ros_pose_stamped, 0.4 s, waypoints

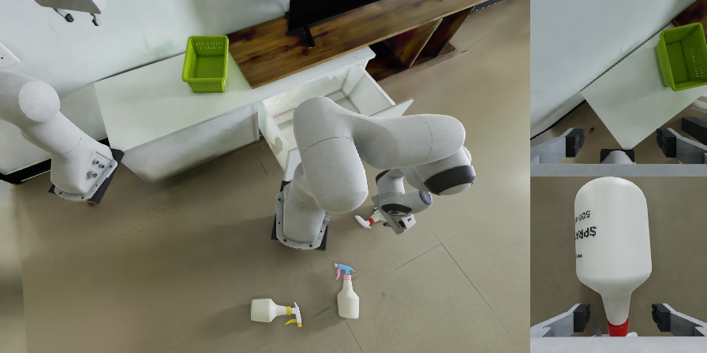R 134 -795 71, -6 18 -98, -76 -65 -8, 69. L 330 378 751, 1 0 -100, 1 -100 0, 78. Camera -269 -311 1217, 40 9 -91, 20 -98 0
right_pose: {position: {x: 0.1341, y: -0.7950, z: 0.0715}, orientation: {x: -0.906, y: 0.412, z: 0.065, w: 0.072}}
right_gripper: {position: 0.0687}
left_pose: {position: {x: 0.3304, y: 0.3779, z: 0.7505}, orientation: {x: -1.000, y: -0.004, z: -0.003, w: 0.001}}
left_gripper: {position: 0.0780}

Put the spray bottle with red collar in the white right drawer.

right_pose: {position: {x: 0.1293, y: -0.7817, z: 0.0375}, orientation: {x: -0.914, y: 0.395, z: 0.059, w: 0.078}}
right_gripper: {position: 0.0697}
